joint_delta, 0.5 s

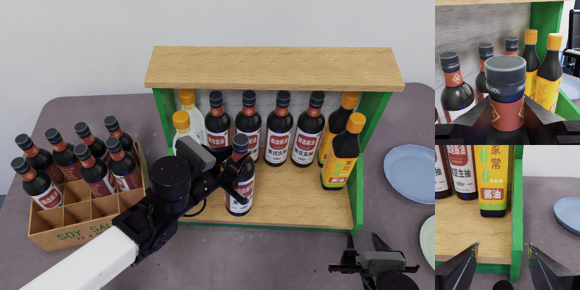R joints 16 35 6 14 17 4, 276 -272 136, 97 -1 -26, -1 -100 0, 47. L joints -38 84 64 13 7 2, 376 -6 315, 71 -69 -14, -70 -71 0, 28. Camera -21 3 871, 60 5 -80, 2 -100 -5

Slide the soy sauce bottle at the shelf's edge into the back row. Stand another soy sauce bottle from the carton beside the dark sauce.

R498497500497494496499 L449761755517711529482
